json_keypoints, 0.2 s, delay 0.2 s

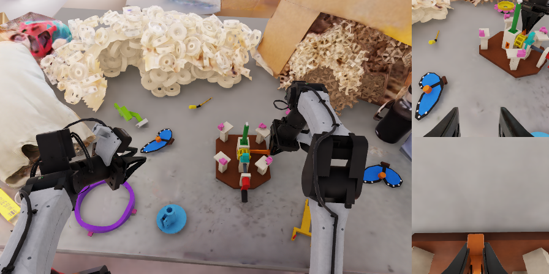R 474 -156 37, -4 25 -97, -99 -13 1, 11. L 297 207 192, 70 -57 -42, -63 -77 0, 34. Camera -66 -12 752, 62 8 -78, 13 -99 0
{"right": {"points": [478.7, -186.1, 153.1, 489.2, -154.1, 36.9, 458.4, -158.1, 37.1]}, "left": {"points": [212.0, 276.0, 241.9, 279.4, 186.1, 191.7, 313.7, 228.0, 191.9]}}

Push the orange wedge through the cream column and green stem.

{"right": {"points": [478.6, -193.6, 153.9, 483.2, -161.7, 37.9, 463.4, -164.2, 38.1]}, "left": {"points": [212.1, 275.8, 241.7, 279.3, 185.9, 191.5, 313.8, 228.0, 191.8]}}
